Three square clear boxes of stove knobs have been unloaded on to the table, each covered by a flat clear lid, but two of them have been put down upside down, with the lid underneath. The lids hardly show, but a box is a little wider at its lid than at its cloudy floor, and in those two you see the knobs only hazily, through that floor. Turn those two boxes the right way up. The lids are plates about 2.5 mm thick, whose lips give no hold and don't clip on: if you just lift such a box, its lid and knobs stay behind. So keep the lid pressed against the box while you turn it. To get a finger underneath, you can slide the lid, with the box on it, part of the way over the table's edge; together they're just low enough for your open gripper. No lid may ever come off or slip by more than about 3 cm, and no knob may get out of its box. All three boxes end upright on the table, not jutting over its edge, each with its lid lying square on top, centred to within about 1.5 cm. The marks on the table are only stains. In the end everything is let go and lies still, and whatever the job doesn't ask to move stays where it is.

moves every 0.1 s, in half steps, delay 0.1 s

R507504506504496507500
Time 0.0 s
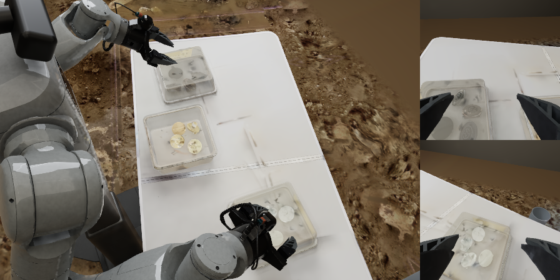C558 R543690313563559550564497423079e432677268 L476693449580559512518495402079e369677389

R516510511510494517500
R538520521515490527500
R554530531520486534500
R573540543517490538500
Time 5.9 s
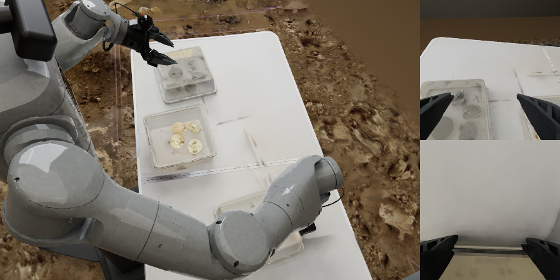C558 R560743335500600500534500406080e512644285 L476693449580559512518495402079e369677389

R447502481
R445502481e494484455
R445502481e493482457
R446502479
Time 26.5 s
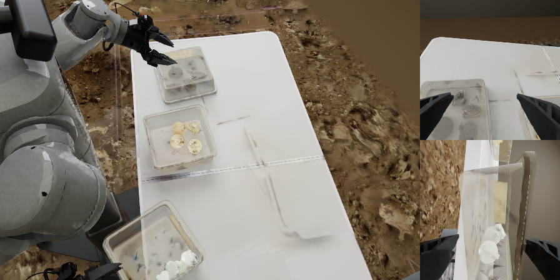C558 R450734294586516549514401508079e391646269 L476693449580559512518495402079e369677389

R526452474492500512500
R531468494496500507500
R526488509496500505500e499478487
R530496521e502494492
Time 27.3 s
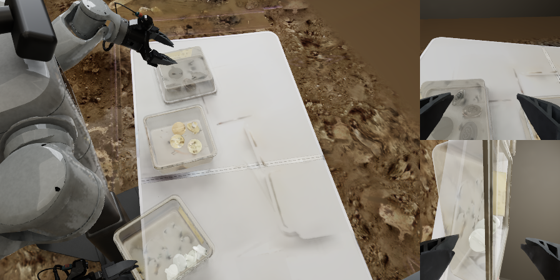C558 R462729297584525548522403512079e388636266 L476693449580559512518495402079e369677389

R546496536
R546498536
R544498535500500500500
R545496533
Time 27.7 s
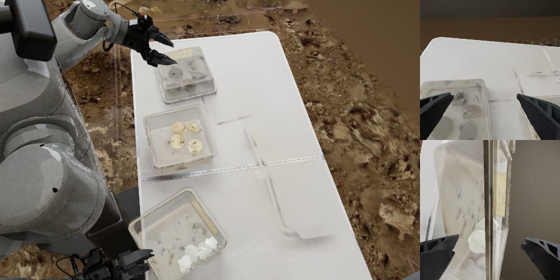C558 R471729304584526548523403513079e388638267 L476693449580559512518495402079e369677389

R547496534
R546496536e511520497
R546496536e512520495
R534496528
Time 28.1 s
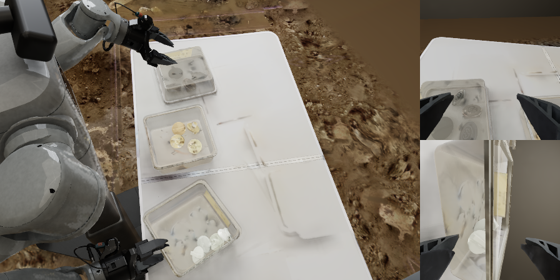C558 R479729310584526548523403513079e389642267 L476693449580559512518495402079e369677389

R526496520500500500500
R512500509
R505498504
hold
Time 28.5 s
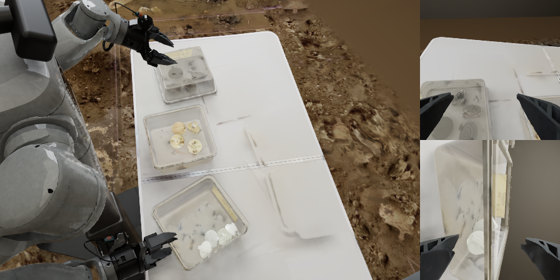C558 R483728313584526548523403513079e390643267 L476693449580559512518495402079e369677391

hold
R491496493 L514508508493506502500
R481492486 L529516516488512507500
R465480476 L554530536480518513500
R457468467 L572540547475524516500
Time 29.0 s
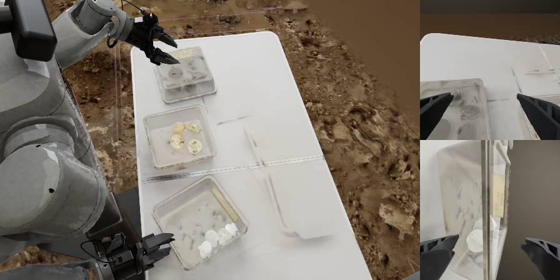C558 R479726311584525548522403512079e389639266 L481697452577563500511487401079e374677402

R456456465 L584546558478516521500
R459450468 L585552559483508524500
R471460477 L587554555489502526500
R480474484 L584558556493498527500
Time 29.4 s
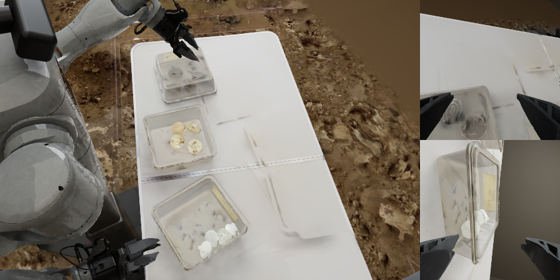C558 R472717305584526548523403513079e387630264 L497707464566573486506476403079e390671428

R492488492e503482488 L578564555499492533500
R497496497e505492489 L567574560506488539500e589394607
R498500501 L554592560514486545500e615412571
L550600568520482549500e642434533
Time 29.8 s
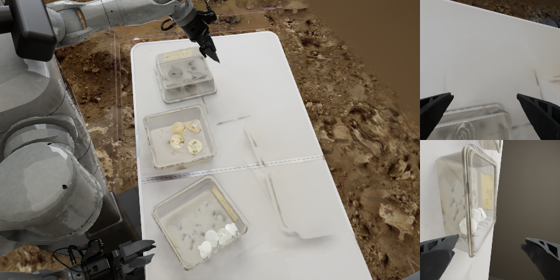C558 R471716304584526548523403513079e387626263 L512720473550586490518478404079e408659444

L532592557521486543500
L517576538518490534500
L499560527512492524500
L498546514510494517500
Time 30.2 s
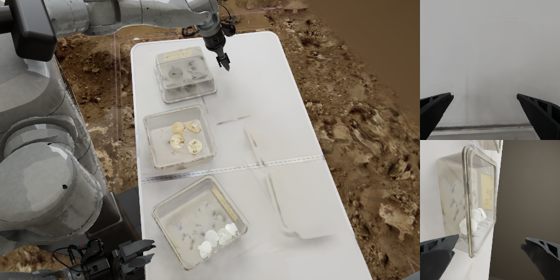C558 R471716304584526548523403513079e387626263 L516737480528596504529495404079e428652445

L497528512508496510500
L499518504503498505500
L498506506
hold
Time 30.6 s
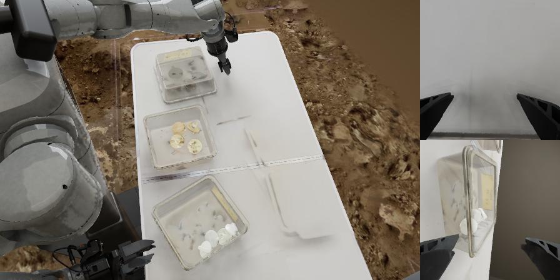C558 R471716304584526548523403513079e387626263 L515741482523597507531500405079e434652442

hold
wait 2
L490502497498500506500
L481504493497500512500
L469506492496500515500
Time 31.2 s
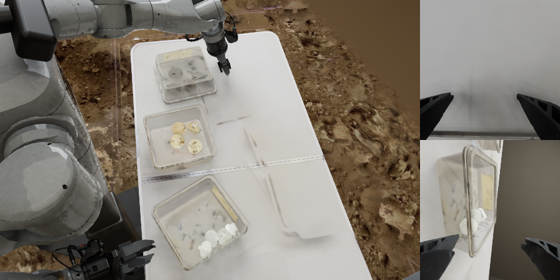C558 R471716304584526548523403513079e387626263 L515741480521598505531498405079e435650443

L459506499499500520500
L460506503499500518500
L469502506502502515500
L482504503500502508500
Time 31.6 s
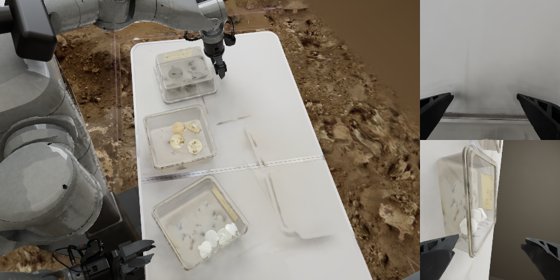C558 R471716304584526548523403513079e387626263 L508742479510599502532499405079e438644445

L492504506
L497506503
L499506502
L498506499
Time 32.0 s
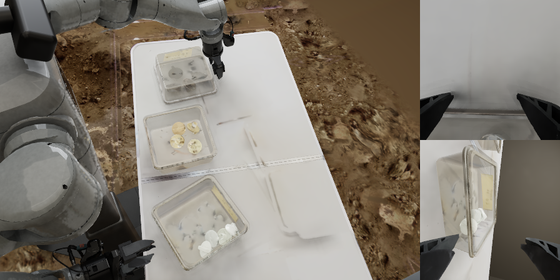C558 R471716304584526548523403513079e387626263 L507743479509600502531500405079e439643445

L498508499
L498506499e506490502
L498506499e506490502
L494506500
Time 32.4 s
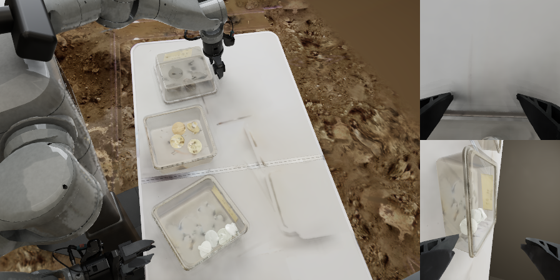C558 R471716304584526548523403513079e387626263 L508743480509600502531499405078e440642444

L496506499
L496506499
L496506499
L496506499
L496506499
L493504496501500502500
L489500495
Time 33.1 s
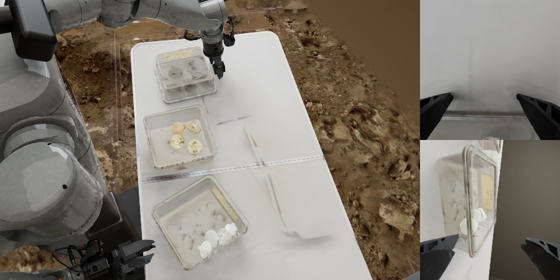C558 R471716304584526548523403513079e387626263 L508743480508600503531501405078e440641445

L480500490498500506500
L476502489496500507500
L470502488496500507500
L460502487498500506500
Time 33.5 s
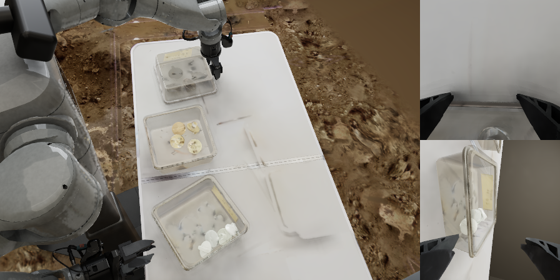C558 R471716304584526548523403513079e387626263 L504743478505600501531500405078e436641447

L450500486
L448500479
L449502475e449480527
L451502476e456476523
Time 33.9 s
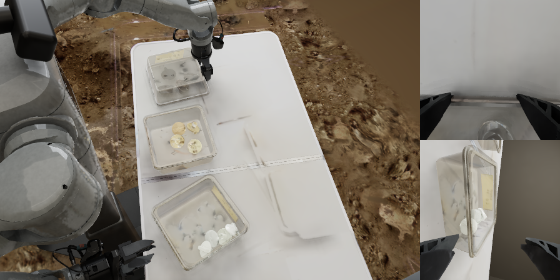C558 R471716304584526548523403513079e387626263 L494743475504600502532500405078e427638452

L447502483
L449502482
L450502478
L448502477
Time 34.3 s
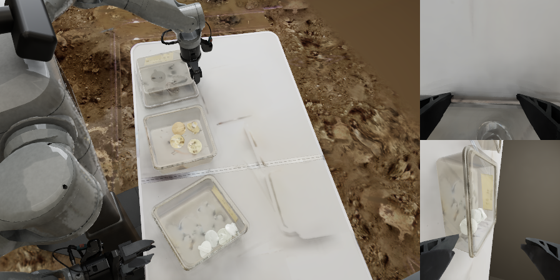C558 R471716304584526548523403513079e387626263 L484743473503600503531502405078e418634456

L448502477e461478512
L450502478e464476511
L445502481
L445500481
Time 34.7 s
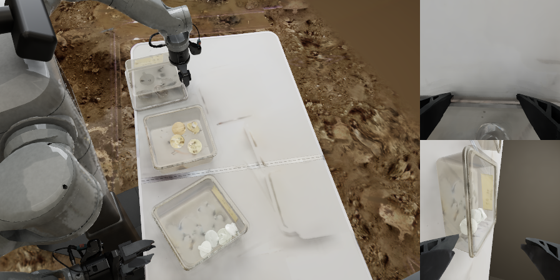C558 R471716304584526548523403513079e387626263 L475743469503600503531501405078e410631458

L453502481
L461502483
L473502486
L480502490
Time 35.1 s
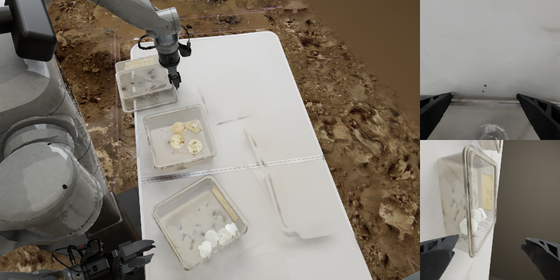C558 R471716304584526548523403513079e387626263 L467743467503600502531501405078e403629459

L499478496493494494500
L512454501489486487500e470472504
L523418508485476473500e440460500
L523398506483472464500
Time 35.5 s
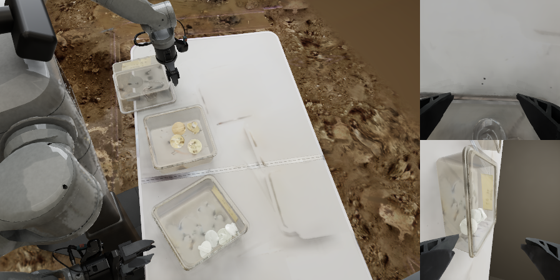C558 R471716304584526548523403513079e387626263 L469735466513599496539491408078e395625458

L504402501481468462500
L492412492481468462500
L457434484481468464500
L438448477481470464500
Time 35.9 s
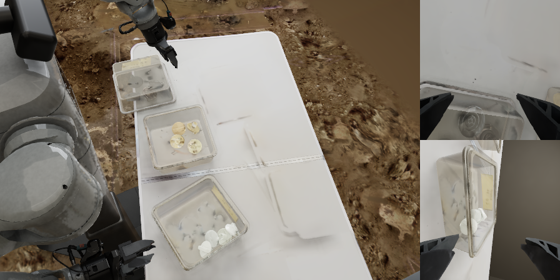C558 R471716304584526548523403513079e387626263 L467717466542590490553467422078e375617453

L411468467479470465500
L402478463479470465500
L390490462478468467500
L387494459478468467500e448442442
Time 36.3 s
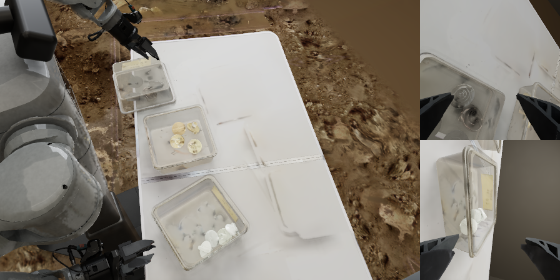C558 R471716304584526548523403513079e387626263 L450710461567573489555441441078e356609441

L383504459480468468500e470450459
L381512459479468469500
L389524465477466469500
L398532470477466469500
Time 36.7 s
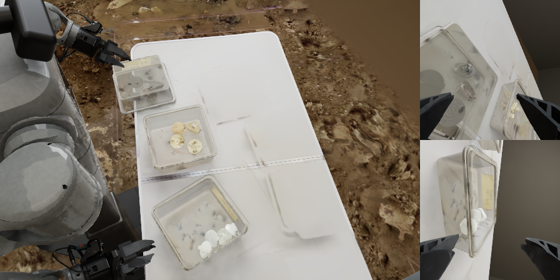C558 R471716304584526548523403513079e387626263 L429710454586551498547420462078e350605434

L420546476477468469500
L437554479479472471500
L464540486488484482500e524562527
L475550491487482480500e494586484
